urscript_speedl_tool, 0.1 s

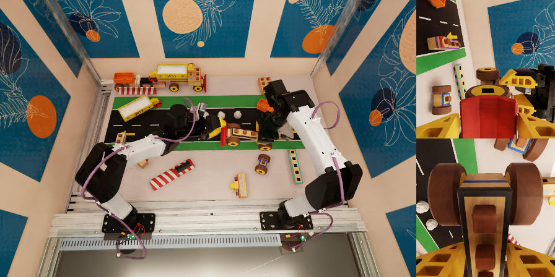R 189 731 438, -23 96 13, -6 12 -99, 31. L 47 730 474, 96 19 22, 22 -97 -13, 43. Camera 943, 0 87 50, 100 0 0

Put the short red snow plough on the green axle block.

speedl(in_tool([0.000, 0.000, 0.000, 0.00, 0.00, 0.00]), a=5) # right
rq_move(255) # right
speedl(in_tool([0.011, 0.008, 0.008, 0.11, -0.25, 0.07]), a=5) # left
rq_move(255) # left
